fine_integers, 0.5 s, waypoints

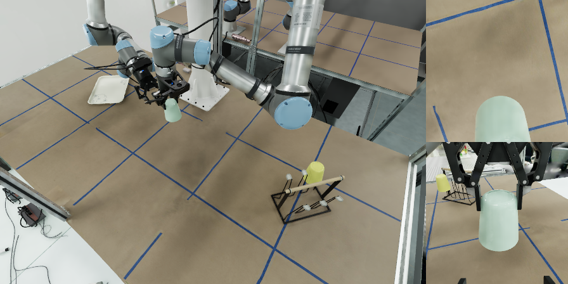R 393 51 241, 24 83 -51, 96 -29 -1, 88. L 420 154 284, -4 -13 -99, 96 -27 0, 60. Camera 895 699 889, -52 -35 -78, -56 83 0
39302,5057,24097,-18546,-13709,-10492,8782,42040,15391,28446,24400,18410,-1695,6046

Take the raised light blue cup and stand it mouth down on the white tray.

39379,5999,24057,-18301,-13830,-10559,8781,42036,14499,28338,24405,18369,-1712,2058
